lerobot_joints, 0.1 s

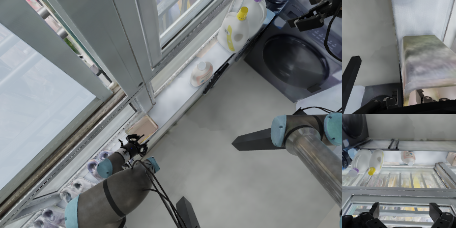R joints 45 -127 110 -95 -71 -42, 375 -413 797, 49 -3 -87, 0 100 -3, 88. L joints 75 -23 110 -189 -131 77, 523 163 136, -1 -67 -74, 99 -9 7, 36. Camera 365 119 1364, 12 -13 -98, -72 -69 0
{"right_j1.pos": 44.6, "right_j2.pos": -127.1, "right_j3.pos": 109.6, "right_j4.pos": -95.5, "right_j5.pos": -70.6, "right_j6.pos": -41.8, "right_grip.pos": 100, "left_j1.pos": 74.7, "left_j2.pos": -23.2, "left_j3.pos": 110.2, "left_j4.pos": -189.4, "left_j5.pos": -130.5, "left_j6.pos": 76.5, "left_grip.pos": 41}

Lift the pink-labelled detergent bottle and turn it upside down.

{"right_j1.pos": 44.6, "right_j2.pos": -127.1, "right_j3.pos": 109.6, "right_j4.pos": -95.5, "right_j5.pos": -70.6, "right_j6.pos": -41.8, "right_grip.pos": 100, "left_j1.pos": 76.0, "left_j2.pos": -25.4, "left_j3.pos": 111.5, "left_j4.pos": -187.4, "left_j5.pos": -130.8, "left_j6.pos": 78.2, "left_grip.pos": 40}
